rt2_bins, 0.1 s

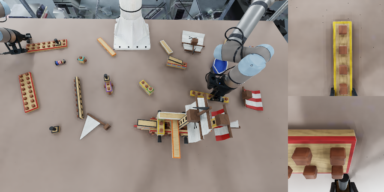R 37 -712 25, -69 -15 -71, 22 -98 0, 31. L 507 462 17, 0 1 -100, -97 26 0, 31. Camera 803 7 704, -42 7 -91, 6 100 5

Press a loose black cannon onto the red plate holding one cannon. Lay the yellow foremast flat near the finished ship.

0 129 129 140 128 128 128 254 128 127 140 128 128 128 254
